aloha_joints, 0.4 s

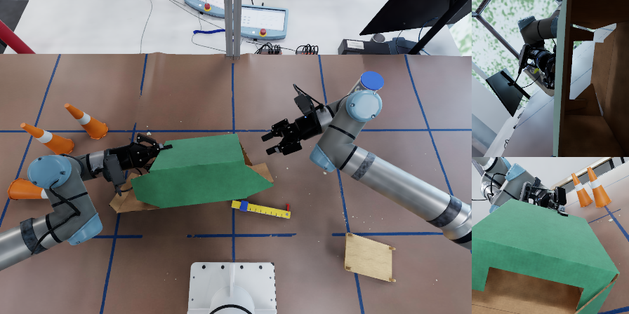R joints 45 -56 82 -164 216 -128, 479 -118 130, -29 89 -34, 88 10 -47, 68. L joints -34 -102 -101 -11 -262 -157, 470 199 138, 32 -93 -18, -71 -11 -69, 4. Camera 188 -8 796, 35 -1 -94, -2 -100 1
[-0.590, -1.772, -1.764, -0.186, -4.571, -2.734, 0.05, 0.784, -0.984, 1.434, -2.869, 3.765, -2.226, 0.78]

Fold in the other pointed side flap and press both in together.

[-0.590, -1.772, -1.764, -0.186, -4.571, -2.734, 0.00, 0.816, -0.979, 1.530, -3.093, 3.690, -2.008, 1.00]
